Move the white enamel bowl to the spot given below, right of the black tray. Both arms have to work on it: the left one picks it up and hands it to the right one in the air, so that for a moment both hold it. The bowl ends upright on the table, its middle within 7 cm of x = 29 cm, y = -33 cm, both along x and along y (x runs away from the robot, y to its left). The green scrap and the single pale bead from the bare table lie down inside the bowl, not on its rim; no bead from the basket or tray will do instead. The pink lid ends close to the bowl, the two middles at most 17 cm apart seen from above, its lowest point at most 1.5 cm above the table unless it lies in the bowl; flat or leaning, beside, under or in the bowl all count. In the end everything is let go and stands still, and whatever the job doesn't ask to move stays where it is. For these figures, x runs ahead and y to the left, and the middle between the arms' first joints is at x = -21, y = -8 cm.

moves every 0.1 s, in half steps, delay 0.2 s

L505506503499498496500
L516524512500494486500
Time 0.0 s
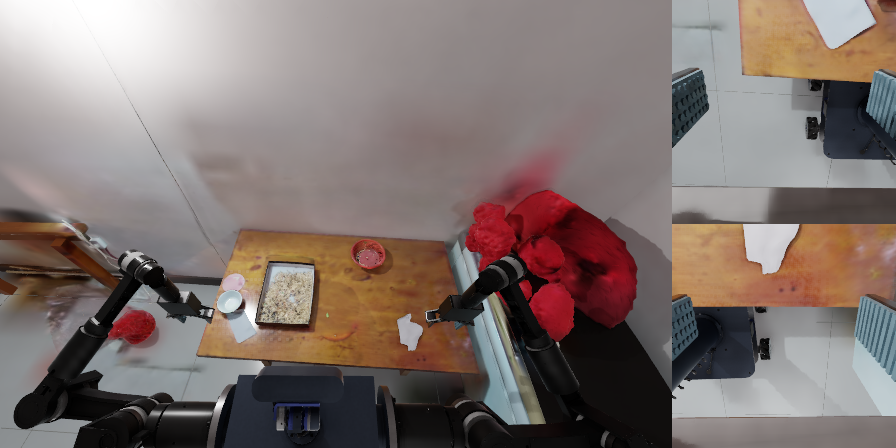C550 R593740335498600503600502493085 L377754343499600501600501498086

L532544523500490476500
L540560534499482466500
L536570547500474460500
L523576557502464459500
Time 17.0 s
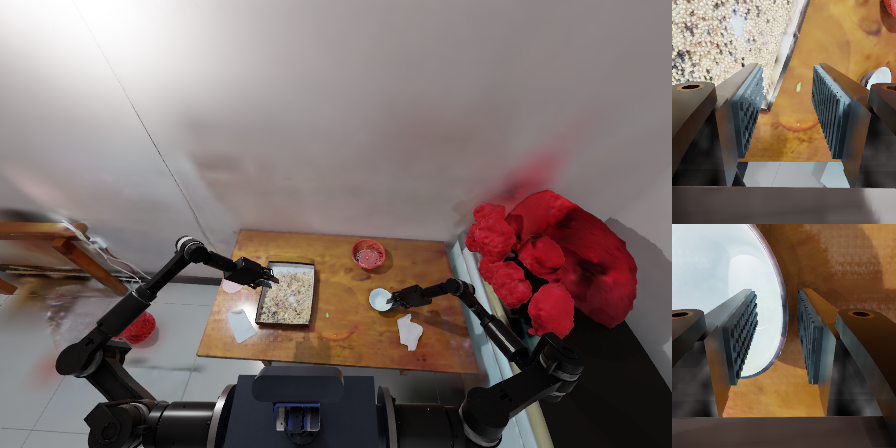C550 R567809386452586518580552470024 L440753382549585517581448528029

hold
R515474494
R531446489
R510424486501496494500
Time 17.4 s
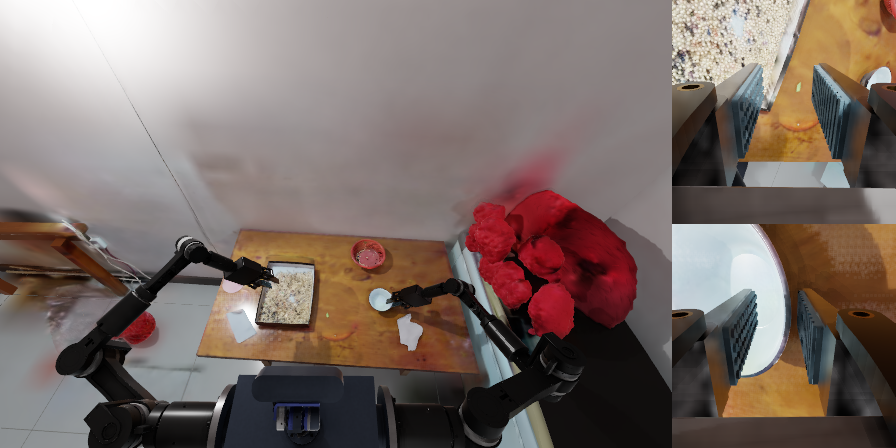C550 R568807386452586518580552470024 L440753382549585517581448528029

R479414483500490490500
R443422484500484486500
R423436485500484484500
R421446488500482486500
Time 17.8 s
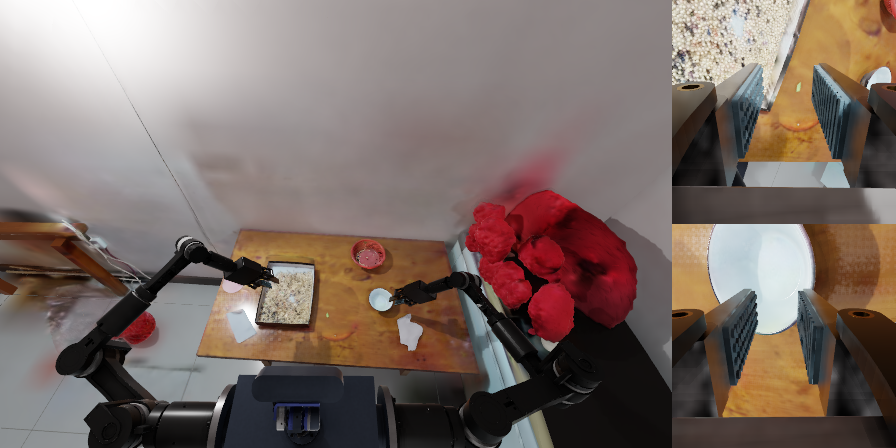C550 R565792382456589515585546474024 L440753382549585517581448528029

R432454490500484488500
R463474494501492492500
R488492498
hold
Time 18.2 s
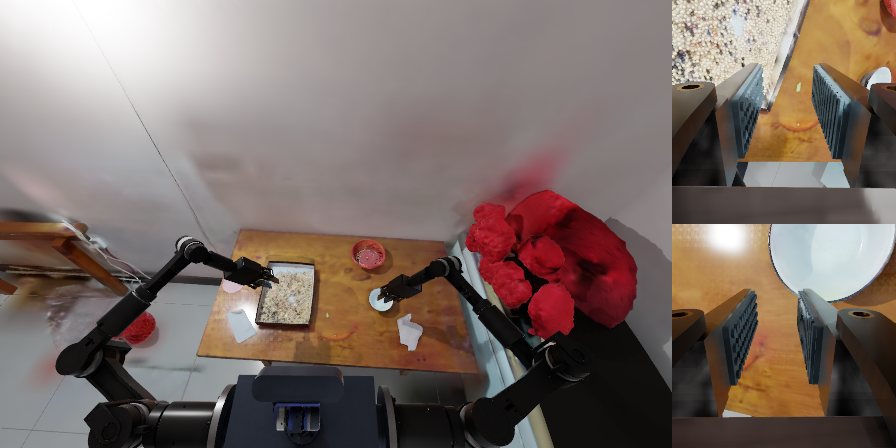C550 R551782380463592511591539483024 L440753382549585517581448528029

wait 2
R498502500
R490508503500496498500
R477520506497492494500
R463528508497490490500
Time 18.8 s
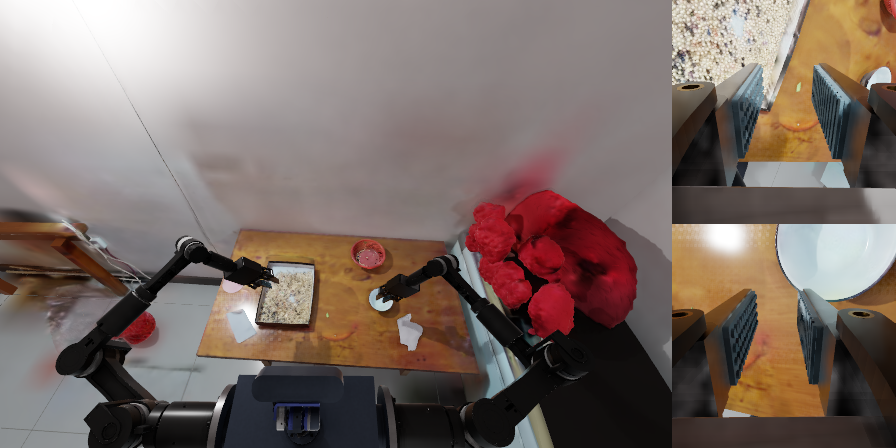C550 R551783380463592511591538483024 L440753382549585517581448528029

R449534508496486486500
R436540508496484484500
R426544503496482484500
R417544497498480484500
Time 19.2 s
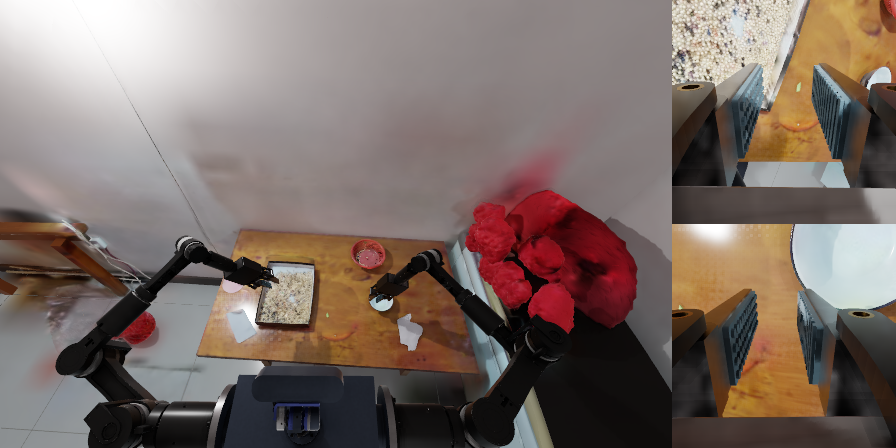C550 R543789382470595506595530490024 L440753382549585517581448528029

R408542492497480482500
R401540485499480482500
R397536477500482484500
R400532471500482484500
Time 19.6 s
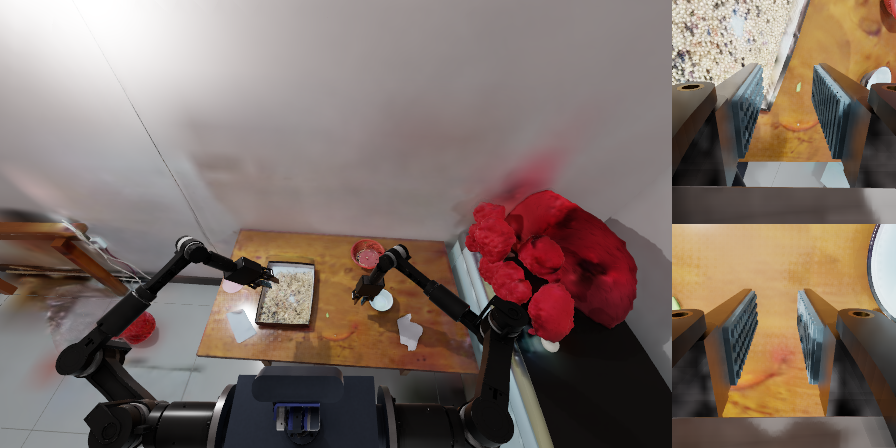C550 R523799381484599500599516504024 L440753382549585517581448528029

R406526468500482486500
R412520465502484488500
R424516465502486490500
R436512467501488492500
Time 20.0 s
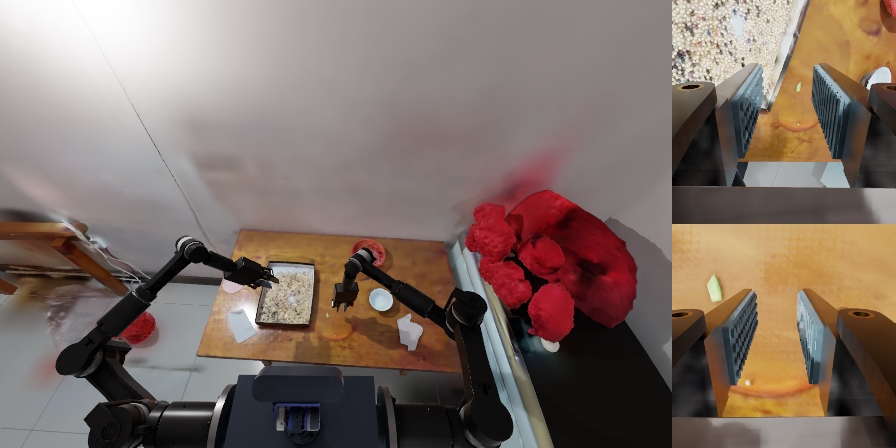C550 R504805375495600499599505515024 L440753382549585517581448528029

R454508475501492494500
R471504482501496496500
R489502492
hold
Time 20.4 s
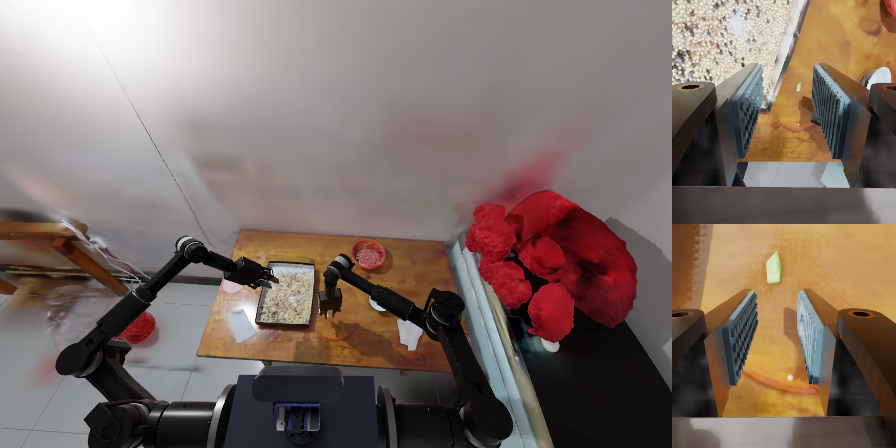C550 R495806370499600500598501521024 L440753382549585517581448528029

hold
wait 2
R496514513500498500500
R495542533500494500500
R495550533500492500500
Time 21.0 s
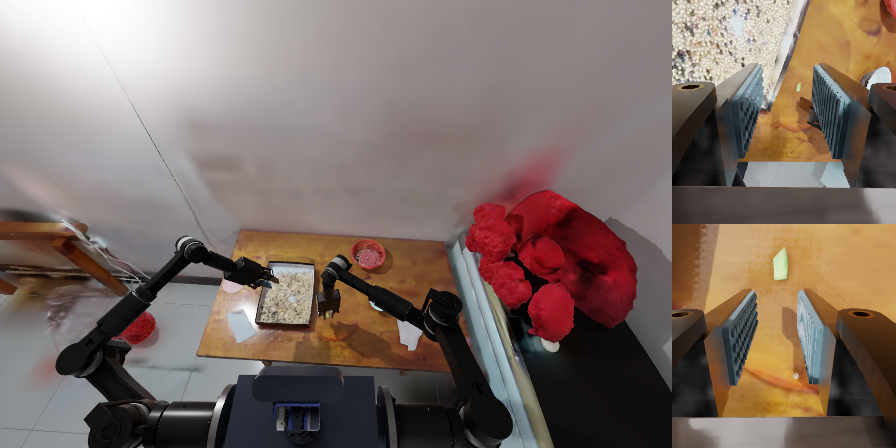C550 R494808370500600500598500522024 L440753382549585517581448528029

R496526513
R498506500
hold
hold
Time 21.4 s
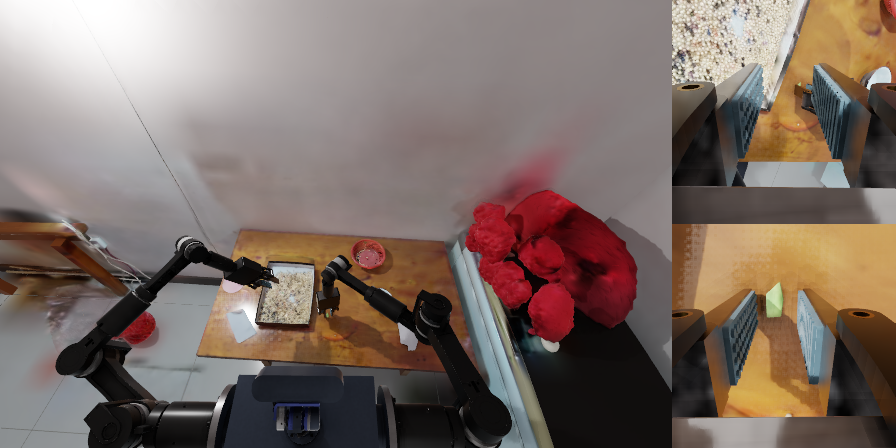C550 R494814374500600500597500525024 L440753382549585517581448528029

hold
R500502500
R500504500
R500504500
R500504500
R500506500
R500506500
hold
R500502500
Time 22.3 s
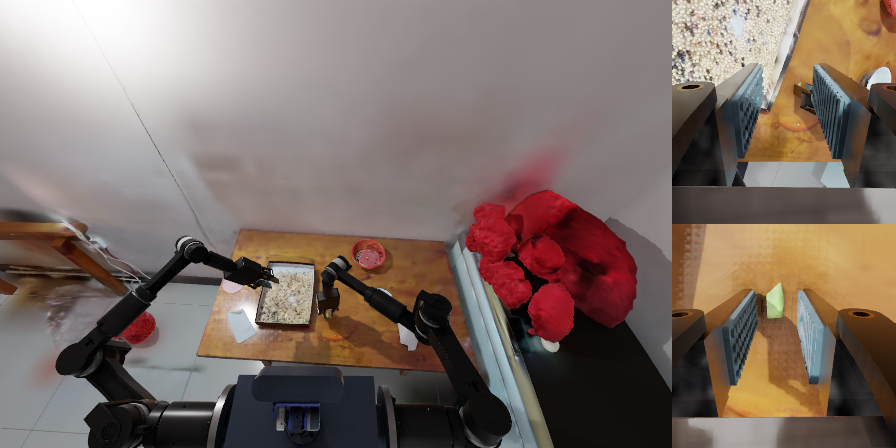C550 R494815374500600500597500525024 L440753382549585517581448528029

R500504500
R500504500
R500504500
R500506500
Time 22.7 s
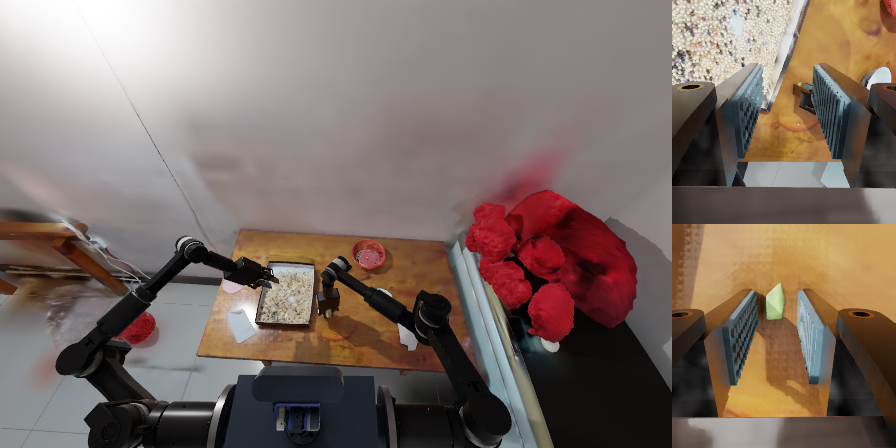C550 R494816374500600500597500525024 L440753382549585517581448528029

R500506500
R500504500
R500504500
R500500500
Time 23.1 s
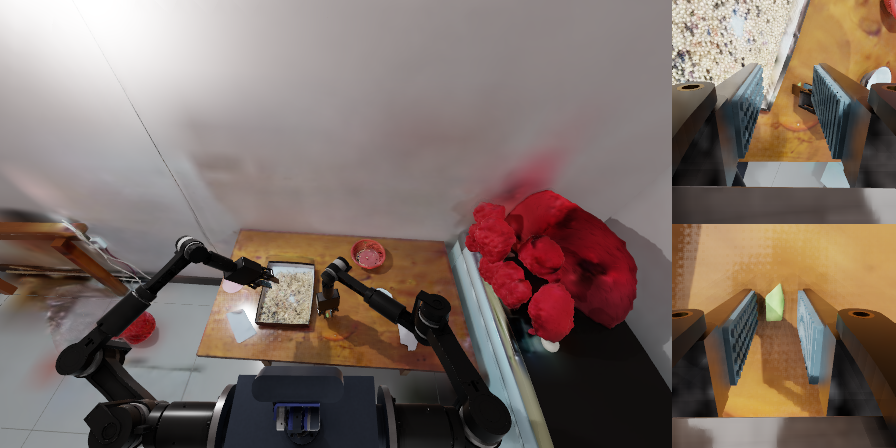C550 R494817374500600500597500525024 L440753382549585517581448528029

hold
hold
R500498500
R502496500
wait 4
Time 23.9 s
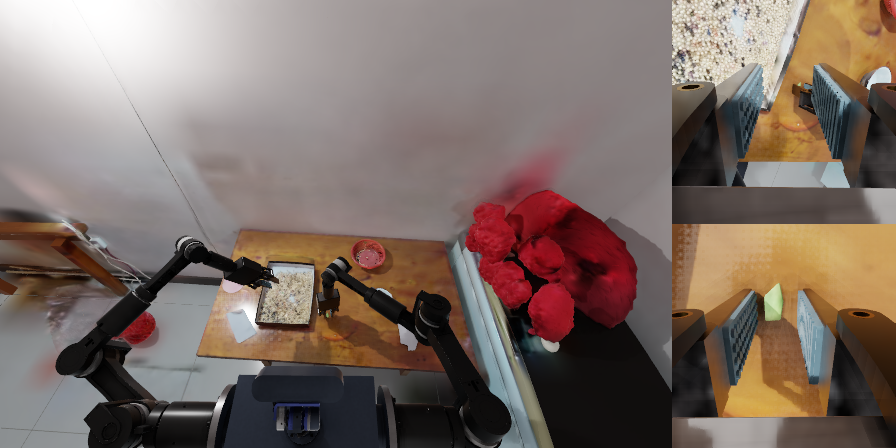C550 R494816374500600500597500525024 L440753382549585517581448528029

R498502500500500500491
R496502501500500500491
R496502499500500500493
hold
hold
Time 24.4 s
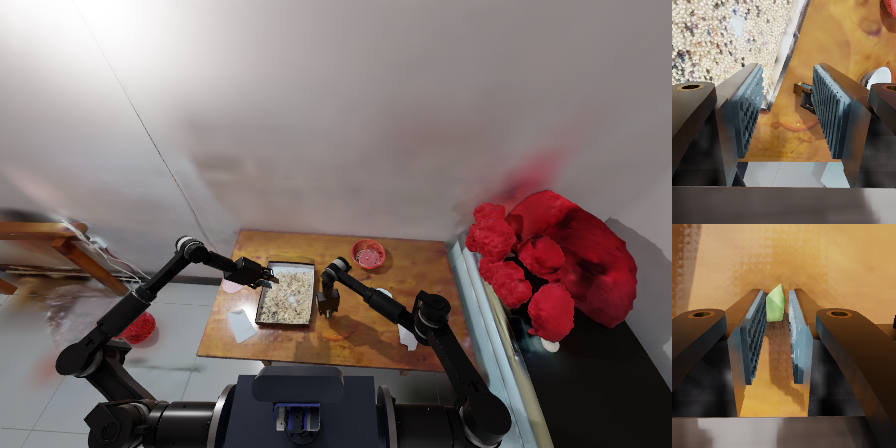C550 R494816374500600500597500525013 L440753382549585517581448528029

hold
hold
hold
R500502500
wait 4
R500500500500500500494
R500500500500500500494
R500502500500500500495
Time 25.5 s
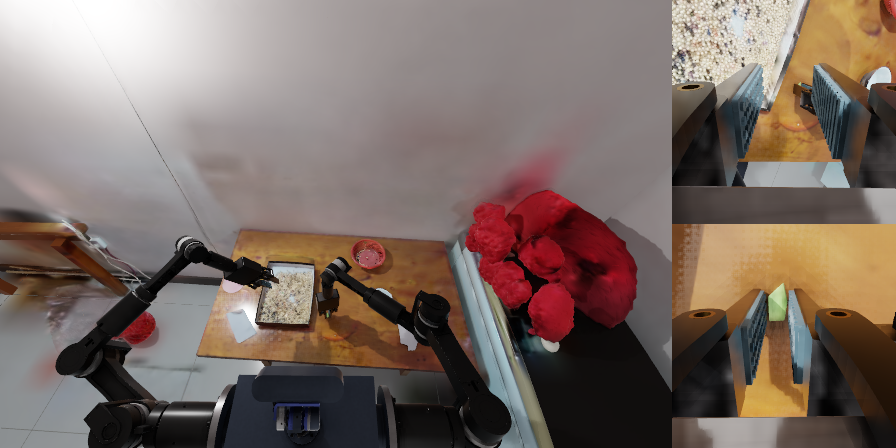C550 R494817374500600500597500525013 L440753382549585517581448528029

hold
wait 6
R502476502
R509452503
R536444513
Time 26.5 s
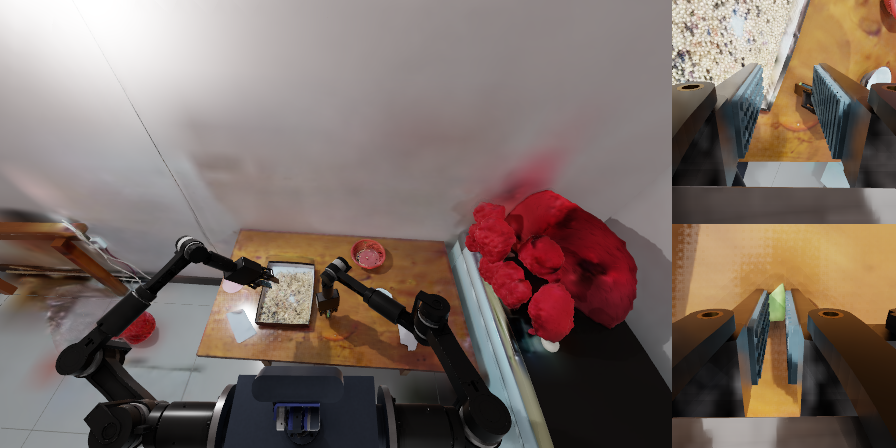C550 R494815374500600500597500526010 L440753382549585517581448528029

R562446521
R566454522
R555462518
R530480510
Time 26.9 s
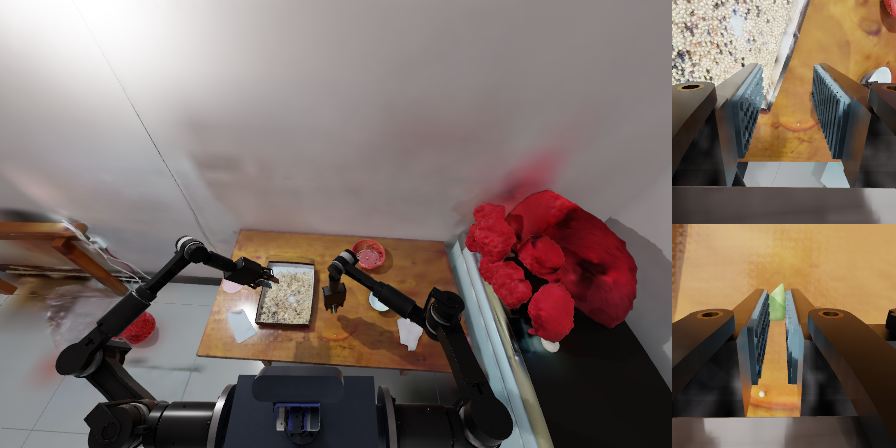C550 R503805377500600500597500525010 L440753382549585517581448528029

R509494505
hold
hold
hold
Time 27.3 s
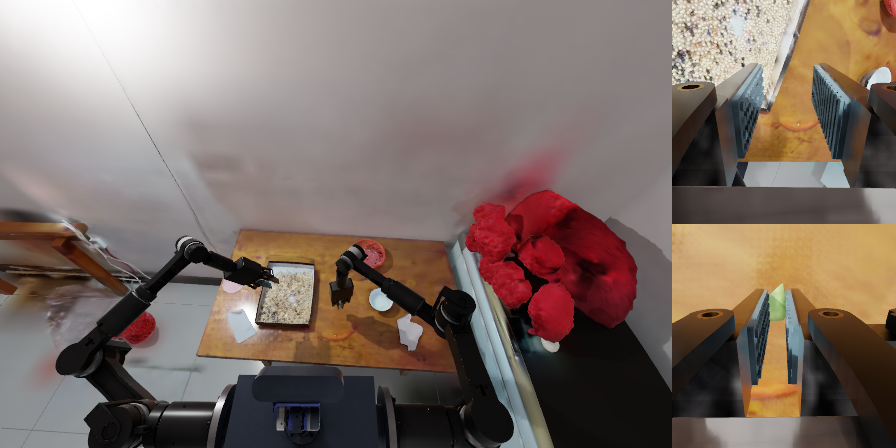C550 R507802379500600501597500525010 L440753382549585517581448528029

hold
R522500509
R576496533
R638492554
R680488564
R688484552
R665484533
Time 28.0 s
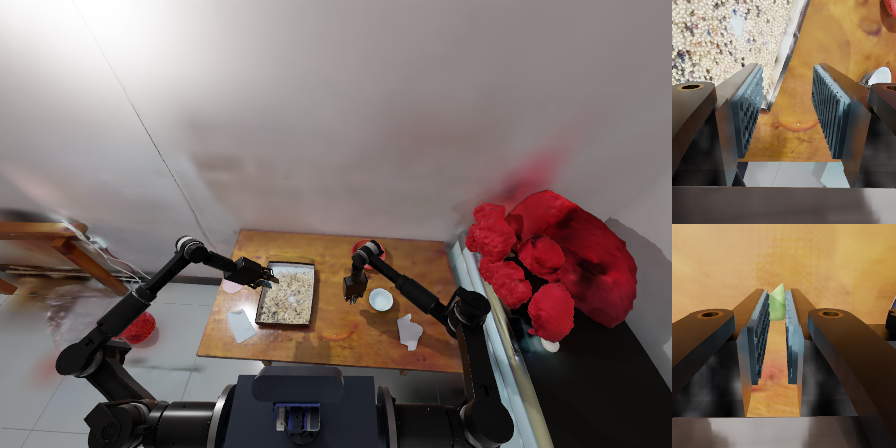C550 R527801386500600500596500526010 L440753382549585517581448528029

R610490518
R546496507
R508498501
hold
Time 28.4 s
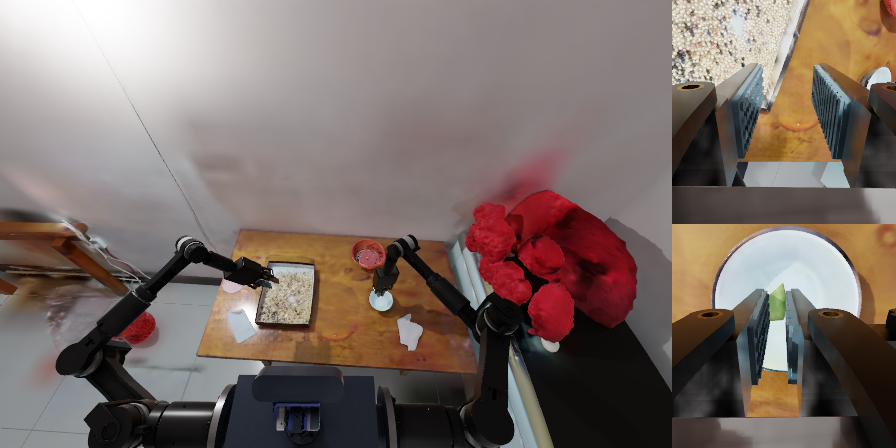C550 R555799392500600500597500525010 L440753382549585517581448528029

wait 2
R502532502
R504592499
R505604495
R503556493
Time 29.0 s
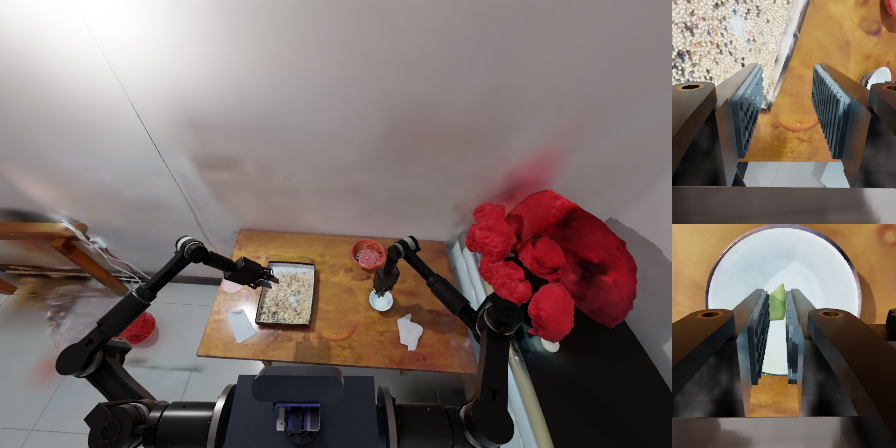C550 R555803392500600500597500525010 L440753382549585517581448528029

R500514498
hold
hold
hold
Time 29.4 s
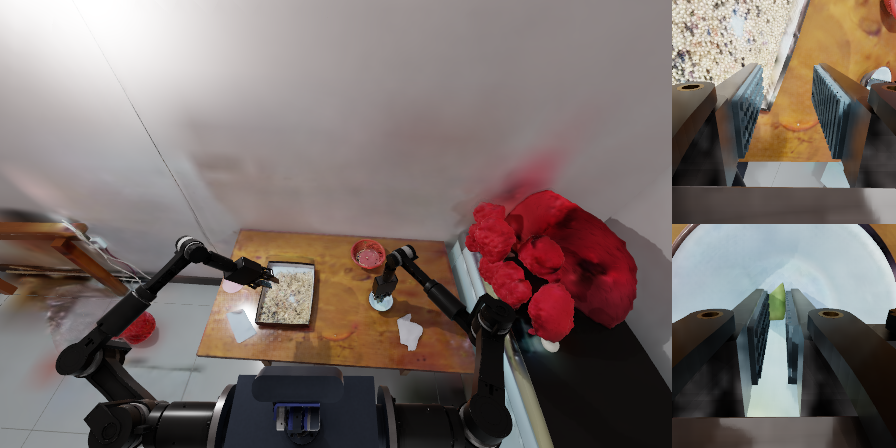C550 R556814392500600500597500525010 L440753382549585517581448528029

hold
R500500500500500500517
R500500500500500500517
R500500500500500500513
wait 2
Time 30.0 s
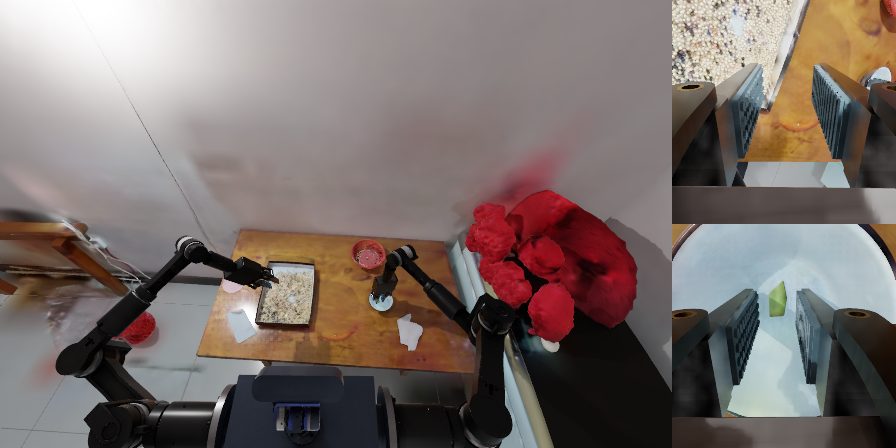C550 R556814392500600500597500525023 L440753382549585517581448528029

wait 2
R500476500
R500452500
R498432498
R495422497
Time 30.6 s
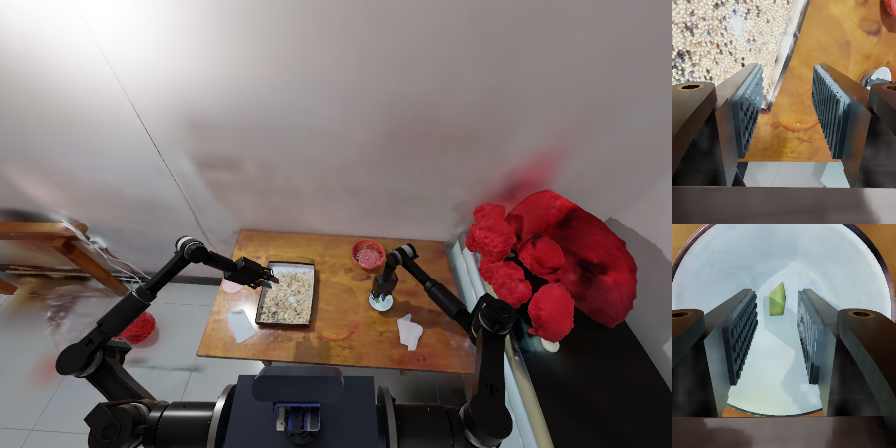C550 R556811392500600500597500526024 L440753382549585517581448528029

R484434488
R477450479
R486476486
R498494498
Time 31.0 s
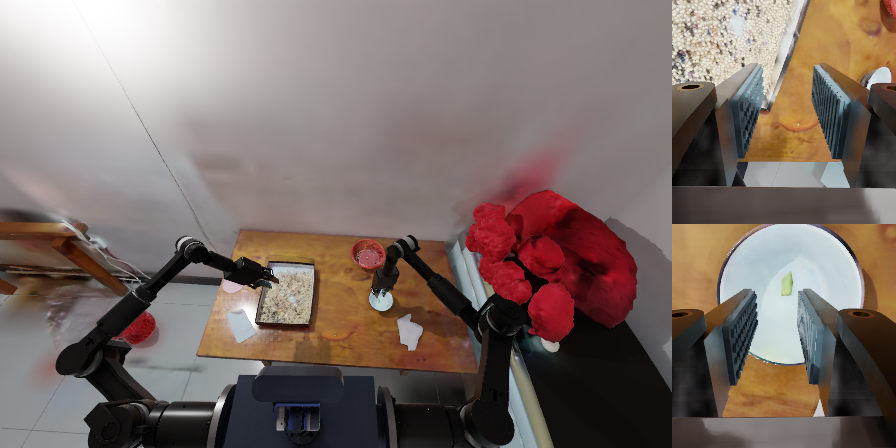C550 R553797390500600500597500525024 L440753382549585517581448528029

R500500500
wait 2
R489504492
R455516472500502498500
R417530444497500496500
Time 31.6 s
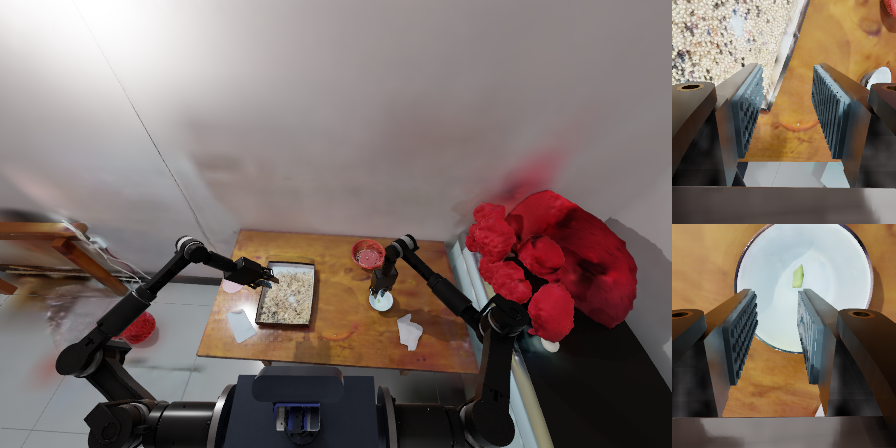C550 R552795389500600501597500525024 L440753382549585517581448528029

R384538415
R366538393
R362536379
R370528376
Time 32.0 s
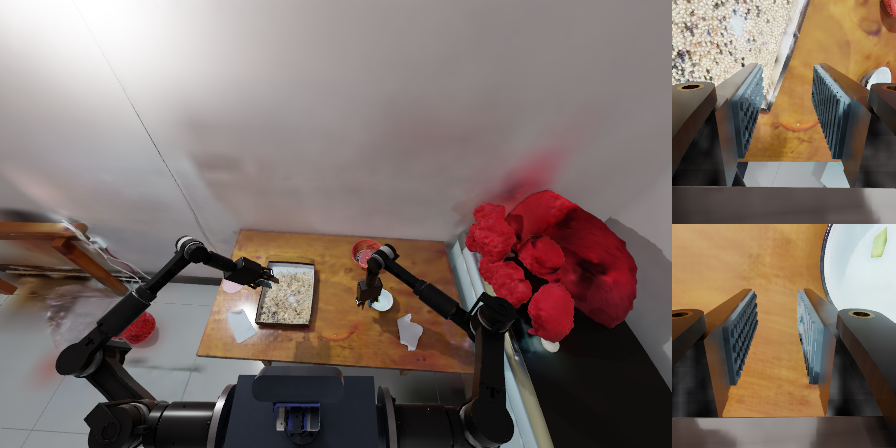C550 R530802372502600499597499524024 L440753382549585517581448528029

R387520382502496502500
R412512402503498504500
R448506439
R480502477
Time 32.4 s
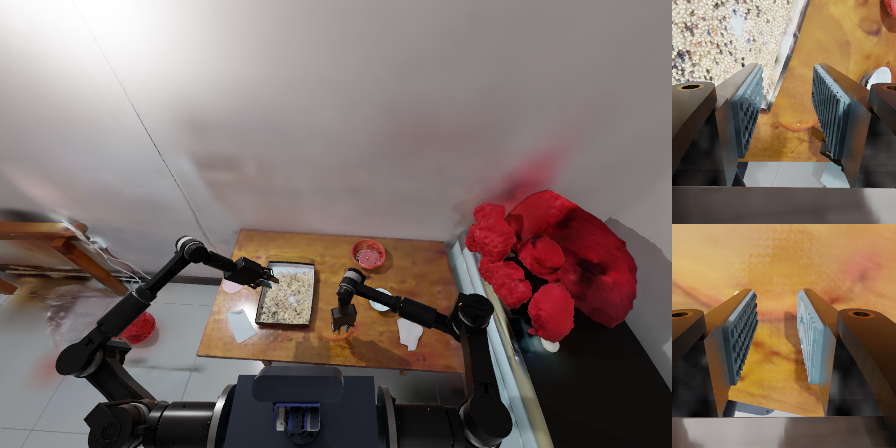C550 R508806351501600500597499524024 L440753382549585517581448528029

R495500495
hold
hold
hold
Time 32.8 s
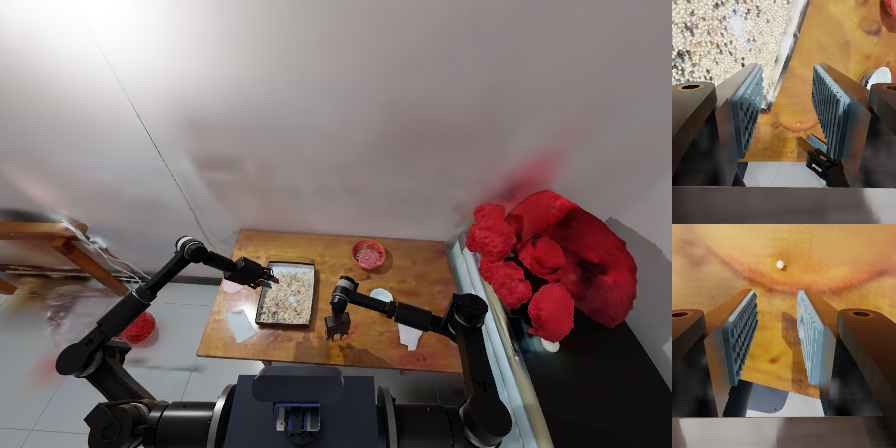C550 R503807345500600500597500525024 L440753382549585517581448528029

R498516512
R493546533
R493552535
R496528517
R498506502
hold
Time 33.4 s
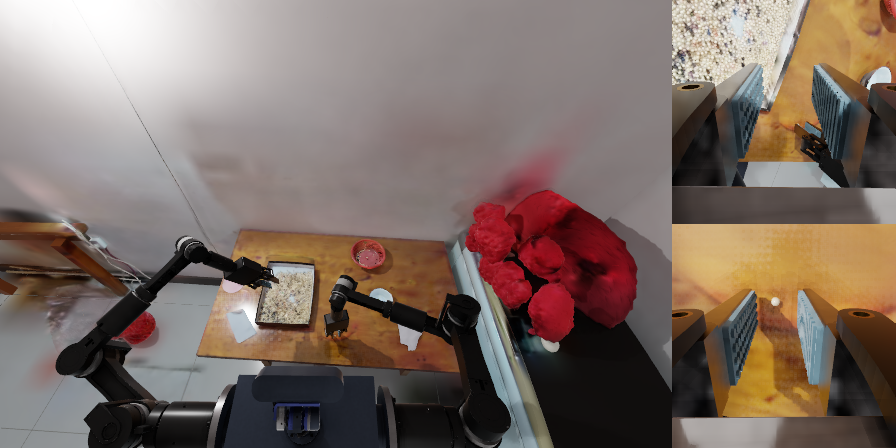C550 R503814351500600500597500525024 L440753382549585517581448528029

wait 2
R500502500
R500504500
R500504500
R500504500
R500506500
R500506500
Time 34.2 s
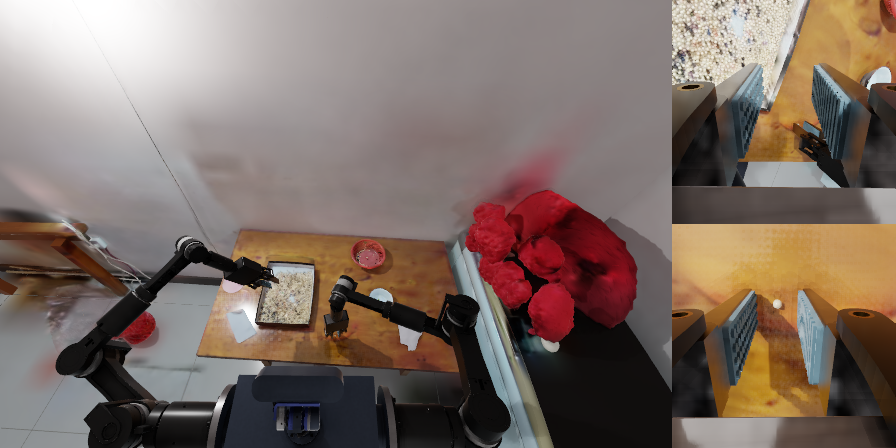C550 R502815351500600500597500525024 L440753382549585517581448528029

hold
R500502500
R500504500
R500504500
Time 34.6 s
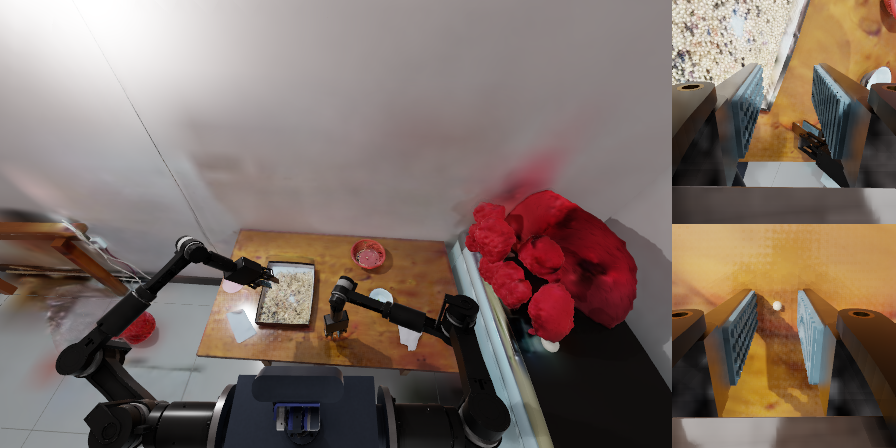C550 R502816351500600500597500525024 L440753382549585517581448528029

R500504500
R500504498
R500504500
R500504500
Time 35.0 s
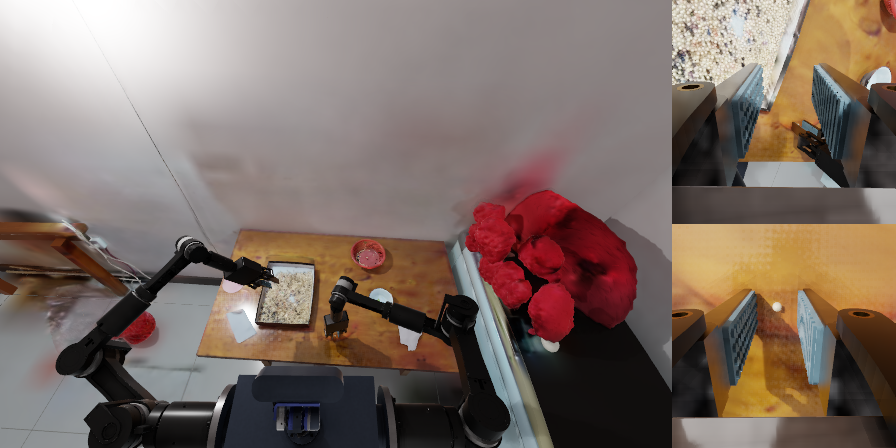C550 R502816351500600500597500525024 L440753382549585517581448528029

R500504500
R500500500
hold
hold
R500498500
R502496500
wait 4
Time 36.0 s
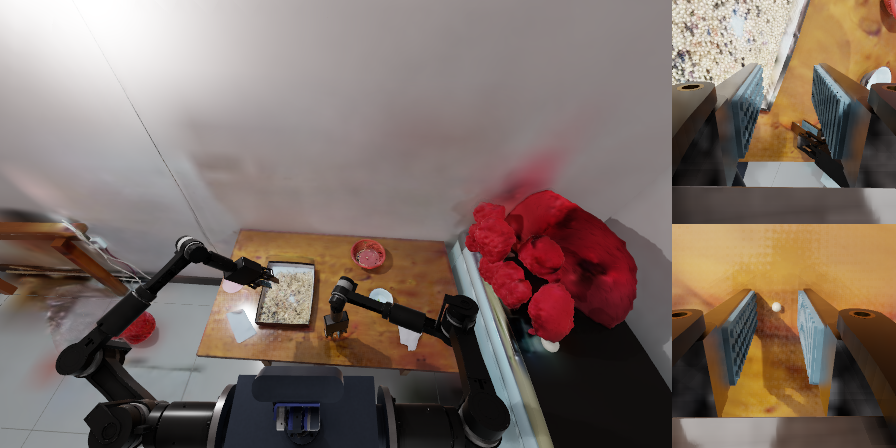C550 R503816351500600500597500525025 L440753382549585517581448528029

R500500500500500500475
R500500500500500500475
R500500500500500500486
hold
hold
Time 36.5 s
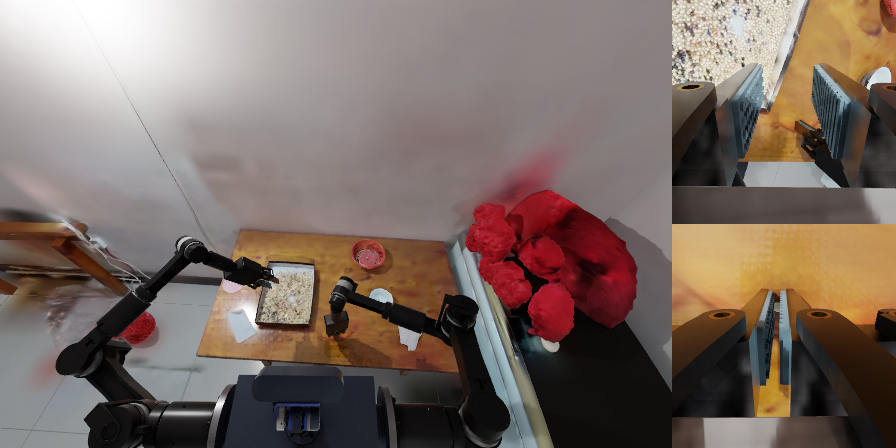C550 R503816351500600500597500525004 L440753382549585517581448528029

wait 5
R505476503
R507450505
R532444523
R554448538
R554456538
